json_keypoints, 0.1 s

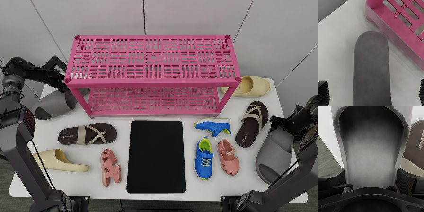R 283 -534 65, -10 4 -99, 51 86 -2, 85. L 511 395 116, 31 -40 -86, -68 -73 9, 81. Camera 2 -3 866, 46 -1 -89, 0 -100 1
{"right": {"points": [295.1, -538.7, 184.5, 255.9, -579.1, 66.2, 309.7, -488.9, 64.3]}, "left": {"points": [473.1, 443.1, 219.4, 476.2, 358.0, 120.8, 545.3, 431.8, 111.6]}}

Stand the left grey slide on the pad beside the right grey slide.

{"right": {"points": [286.5, -507.7, 218.2, 258.1, -537.5, 100.9, 281.3, -477.2, 97.8]}, "left": {"points": [473.3, 443.3, 219.6, 476.6, 358.3, 121.0, 545.5, 431.9, 111.8]}}
